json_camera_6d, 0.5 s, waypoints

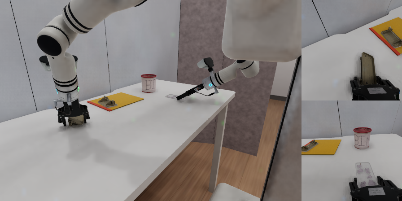R 160 -22 914, -67 37 64, 58 -26 77, 61. L -266 70 627, -20 65 74, 93 -11 35, 61. Camera 287, 0 -95 -32
{"right": {"position": [0.160, -0.022, 0.914], "rotation": [-0.455, -0.889, 0.043, 0.585, -0.263, 0.767], "gripper": 0.061}, "left": {"position": [-0.266, 0.070, 0.627], "rotation": [-0.307, -0.756, 0.578, 0.930, -0.109, 0.351], "gripper": 0.061}}

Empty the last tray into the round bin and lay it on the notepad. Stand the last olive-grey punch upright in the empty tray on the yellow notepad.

{"right": {"position": [0.160, -0.023, 0.914], "rotation": [-0.455, -0.890, 0.042, 0.585, -0.263, 0.767], "gripper": 0.013}, "left": {"position": [-0.265, 0.070, 0.627], "rotation": [-0.309, -0.754, 0.580, 0.932, -0.117, 0.344], "gripper": 0.009}}
